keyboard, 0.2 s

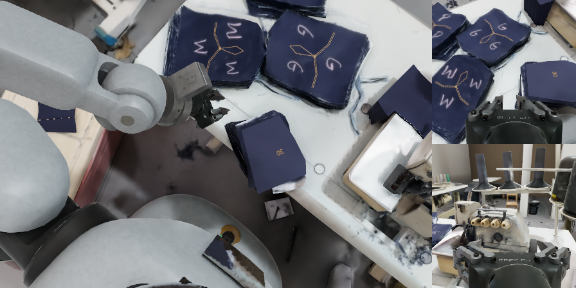R 425 836 -93, 42 27 87, 90 1 -44, 102. L 17 921 254, 47 86 20, 37 2 -93, 25. Camera 1043, 0 98 19, 100 0 0

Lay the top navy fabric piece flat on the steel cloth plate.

L> d35 f12 s11 i1 l4
